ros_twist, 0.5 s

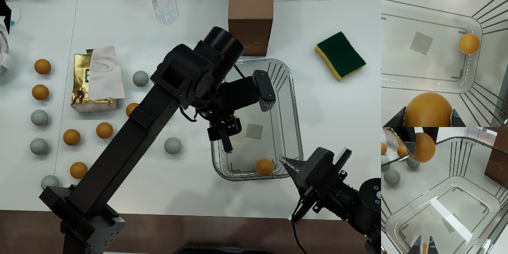R 268 -114 135, 60 71 -37, 77 -64 2, 6. L 342 -2 164, -7 -32 -94, -96 -23 15, 32. Camera 150 9 845, 25 9 -96, 3 -100 -8

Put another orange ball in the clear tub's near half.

right_twist: {linear: {x: 0.000, y: -0.001, z: 0.001}, angular: {x: 0.00, y: 0.00, z: -0.01}}
right_gripper: {position: 0.006}
left_twist: {linear: {x: -0.071, y: -0.064, z: -0.154}, angular: {x: 0.14, y: 0.37, z: -0.08}}
left_gripper: {position: 0.022}
